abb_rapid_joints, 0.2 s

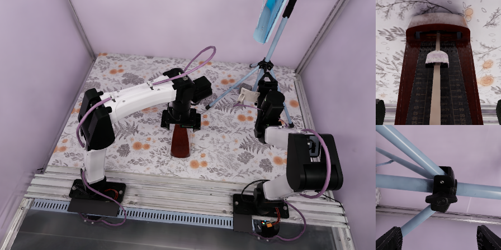R joints 6 84 31 52 11 -97, 430 -300 229, 99 -11 -1, 2 13 99, 56. L joints -53 112 104 -82 0 -54, 223 12 155, 0 0 -100, 2 -100 0, 89. Camera -182 -34 840, 53 3 -85, 9 -100 2
T_ROB_R: MoveAbsJ [5.6,83.6,31.3,52.1,11.1,-97.3], vmax, fine, tool0;
T_ROB_R: g_MoveTo 55.9;
T_ROB_L: MoveAbsJ [-53.0,111.9,104.3,-82.3,-0.4,-53.9], vmax, fine, tool0;
T_ROB_L: g_MoveTo 89.1;

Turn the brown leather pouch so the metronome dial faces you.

T_ROB_R: g_MoveTo 56.5;
T_ROB_L: MoveAbsJ [-53.0,111.9,104.2,-82.3,-0.4,-53.9], vmax, fine, tool0;
T_ROB_L: g_MoveTo 49.1;
